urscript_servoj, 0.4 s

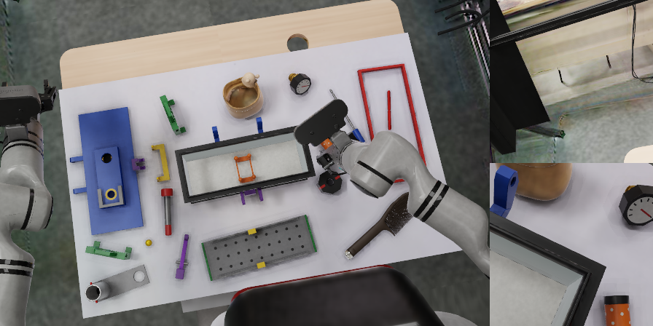R joints 21 115 -127 -79 12 69 18, 324 -180 40, 30 -4 -95, 45 -88 17, 38. L joints -13 -103 102 74 1 -34 -25, 506 381 172, 78 19 -60, 1 -96 -29, 64. Camera 155 35 984, 18 -3 -98, -17 -98 0
servoj([0.3585, 1.9985, -2.2135, -1.3874, 0.2155, 1.1984, 0.3144]) # right
rq_move(105) # right
servoj([-0.2205, -1.8023, 1.7814, 1.2994, 0.0183, -0.5924, -0.4425]) # left
rq_move(0) # left

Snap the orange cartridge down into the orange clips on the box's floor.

servoj([0.4096, 2.0015, -2.2386, -1.2938, 0.2394, 1.1339, 0.3419]) # right
rq_move(109) # right
